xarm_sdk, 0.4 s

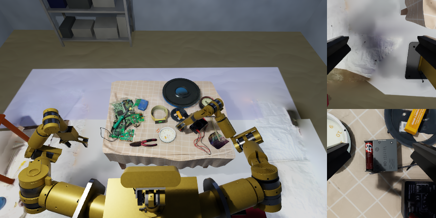R 553 -189 63, 31 30 -90, 69 -72 0, 85. L 348 482 137, 0 0 -100, 0 -100 0, 91. Camera -143 -17 1248, 57 -3 -82, -2 -100 2
right.set_servo_cartesian([553.4, -189.5, 62.7, -179.9, -25.7, 43.9])
right.set_gripper_position(797)
left.set_servo_cartesian([347.7, 481.6, 137.1, -180.0, 0.2, -0.2])
left.set_gripper_position(850)

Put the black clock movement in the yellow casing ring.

right.set_servo_cartesian([551.8, -190.9, 61.4, -180.3, -25.8, 44.8])
right.set_gripper_position(792)
left.set_servo_cartesian([347.7, 481.8, 137.1, -179.9, 0.2, -0.2])
